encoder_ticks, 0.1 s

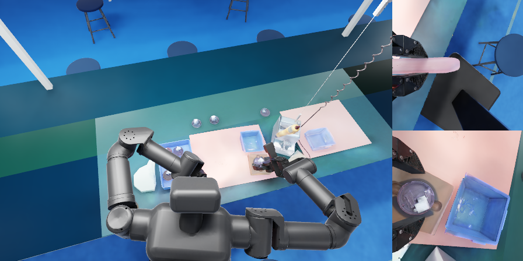R joints -29 -85 49 -112 -73 39 4, 435 -368 49, 43 26 -86, 52 -85 1, 79. L joints 87 161 69 -130 37 48 -38, 192 -64 68, -26 -23 -94, -67 74 0, 29. Camera -90 -11 1272, 50 2 -87, 8 -100 2
1718,1079,2601,774,1218,2491,2098,79,3043,3881,2828,568,2469,2595,1620,29

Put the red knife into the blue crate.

1714,1072,2598,766,1208,2497,2096,81,3043,3882,2828,567,2470,2595,1620,19
